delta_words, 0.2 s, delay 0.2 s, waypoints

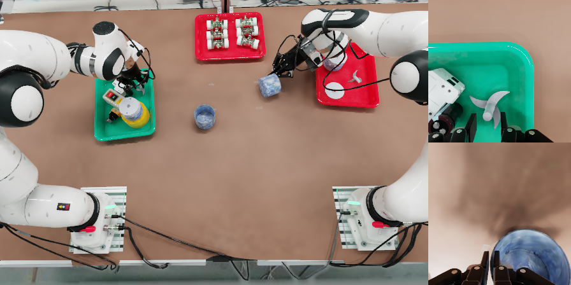R 225 1008 637, -65 72 -23, 32 -2 -95, 10. L -364 995 591, 0 100 0, 99 0 12, 32. Camera 1051, -3 95 31, 100 3 0

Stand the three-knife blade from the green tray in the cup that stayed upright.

R right 1 down 2 near 2 tipaway 1 close 9 L left 1 down 8 away 7 tipaway 0 close 1
